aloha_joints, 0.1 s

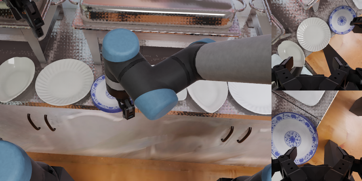R joints -141 -86 131 -142 -91 99, 255 76 77, 11 6 -99, -86 -50 -12, 85. L joints -204 -117 116 -90 -89 17, 332 304 303, 1 1 -100, -65 -76 -2, 85. Camera -118 7 714, 55 3 -83, 7 -100 1
[-3.558, -2.038, 2.032, -1.573, -1.556, 0.292, 1.00, -2.455, -1.496, 2.292, -2.487, -1.589, 1.730, 1.00]

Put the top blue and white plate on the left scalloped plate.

[-3.558, -2.038, 2.032, -1.573, -1.556, 0.292, 1.00, -2.454, -1.494, 2.294, -2.487, -1.589, 1.730, 1.00]
